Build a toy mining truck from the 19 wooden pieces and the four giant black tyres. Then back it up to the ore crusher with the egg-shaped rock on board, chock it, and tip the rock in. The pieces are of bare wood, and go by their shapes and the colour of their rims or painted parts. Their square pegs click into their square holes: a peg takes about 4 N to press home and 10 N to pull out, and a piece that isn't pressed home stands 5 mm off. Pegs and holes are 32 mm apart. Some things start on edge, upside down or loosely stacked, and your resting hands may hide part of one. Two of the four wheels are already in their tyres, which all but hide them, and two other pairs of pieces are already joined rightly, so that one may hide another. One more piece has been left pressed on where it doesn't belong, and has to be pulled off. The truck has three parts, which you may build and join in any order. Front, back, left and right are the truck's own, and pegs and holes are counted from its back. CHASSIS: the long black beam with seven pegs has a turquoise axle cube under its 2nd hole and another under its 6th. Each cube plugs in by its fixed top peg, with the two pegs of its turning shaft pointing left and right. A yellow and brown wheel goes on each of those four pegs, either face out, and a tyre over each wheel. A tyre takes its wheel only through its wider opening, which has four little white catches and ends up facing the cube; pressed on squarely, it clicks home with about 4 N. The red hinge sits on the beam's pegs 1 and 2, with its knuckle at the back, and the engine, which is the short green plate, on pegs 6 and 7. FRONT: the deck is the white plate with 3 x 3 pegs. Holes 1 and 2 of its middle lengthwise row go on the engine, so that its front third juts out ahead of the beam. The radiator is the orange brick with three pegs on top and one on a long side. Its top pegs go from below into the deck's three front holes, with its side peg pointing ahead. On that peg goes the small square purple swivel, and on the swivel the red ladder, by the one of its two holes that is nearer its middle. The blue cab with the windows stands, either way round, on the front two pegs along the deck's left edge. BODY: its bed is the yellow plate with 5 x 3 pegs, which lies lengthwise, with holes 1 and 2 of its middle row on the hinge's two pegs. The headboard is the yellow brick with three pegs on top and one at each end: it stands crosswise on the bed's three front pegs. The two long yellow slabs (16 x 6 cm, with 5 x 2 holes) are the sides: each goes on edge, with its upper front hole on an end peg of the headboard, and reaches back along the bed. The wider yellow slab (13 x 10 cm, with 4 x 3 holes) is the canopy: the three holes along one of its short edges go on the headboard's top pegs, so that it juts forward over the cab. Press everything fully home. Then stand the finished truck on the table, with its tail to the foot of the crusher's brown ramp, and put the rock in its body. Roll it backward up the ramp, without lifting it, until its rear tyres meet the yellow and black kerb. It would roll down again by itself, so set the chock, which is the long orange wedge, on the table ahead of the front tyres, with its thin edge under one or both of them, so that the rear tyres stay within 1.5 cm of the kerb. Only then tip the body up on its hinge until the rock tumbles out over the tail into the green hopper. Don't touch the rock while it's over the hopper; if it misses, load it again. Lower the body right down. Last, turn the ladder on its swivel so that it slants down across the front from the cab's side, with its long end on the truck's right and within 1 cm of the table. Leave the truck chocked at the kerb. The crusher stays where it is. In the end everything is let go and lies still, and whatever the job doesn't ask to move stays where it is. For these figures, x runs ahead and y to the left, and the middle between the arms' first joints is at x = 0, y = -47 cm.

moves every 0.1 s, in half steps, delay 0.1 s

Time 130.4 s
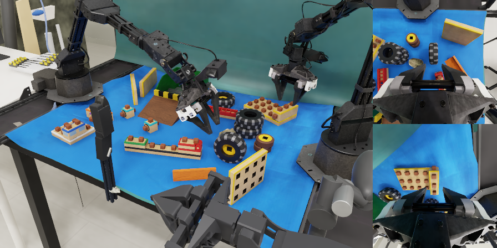C531 R585616486499600500559501420046 L521611434553581475454502411047

L505486503
L505486503
L504488501
L505488503
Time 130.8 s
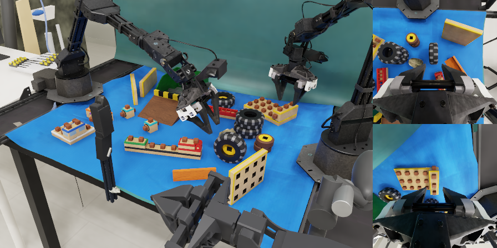C531 R585616486499600500559501420046 L521611434553581474455501411047

L502492501
hold
hold
hold
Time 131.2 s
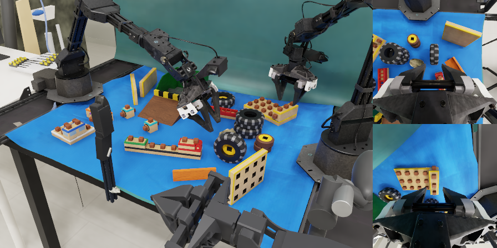C531 R585616486499600500559501420047 L522610434554580474455501411047

hold
L507510496
L514518492499500498500
L521528487
L522540489
L519540492
L515530495
